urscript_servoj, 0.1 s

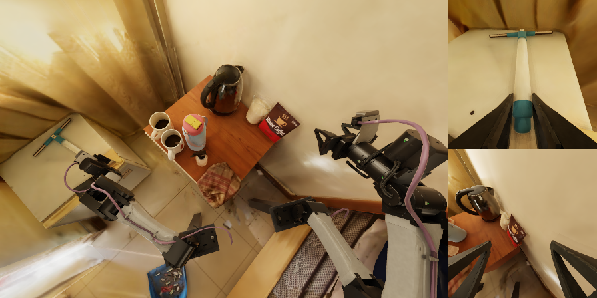R joints -19 49 59 -46 -15 -11, 268 -279 319, 83 -2 -56, -2 -100 1, 90. L joints 42 180 114 36 -4 0, 469 679 -166, 59 64 -49, 72 -69 -4, 27. Camera 183 134 743, 21 -16 -96, -23 -97 11
servoj([-0.3377, 0.8472, 1.0324, -0.7969, -0.2598, -0.1925]) # right
rq_move(0) # right
servoj([0.7400, 3.1408, 1.9964, 0.6295, -0.0727, -0.0022]) # left
rq_move(178) # left

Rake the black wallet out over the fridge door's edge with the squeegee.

servoj([0.7321, 3.1931, 2.0297, 0.6856, -0.1026, -0.0374]) # left
rq_move(255) # left
